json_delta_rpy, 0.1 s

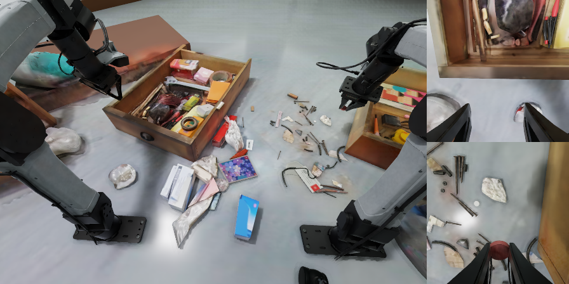R 398 -419 132, 19 -4 -98, -50 -86 -6, 19. L 341 348 228, 20 1 -98, -39 -91 -9, 52. Camera -86 -7 557, 60 7 -80, 6 -100 -4

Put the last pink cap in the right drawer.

{"right": {"position": {"x": 1.7, "y": -14.0, "z": 3.1}, "rotation": {"roll": -0.9, "pitch": -0.4, "yaw": 0.6}, "grip": 0.15}}
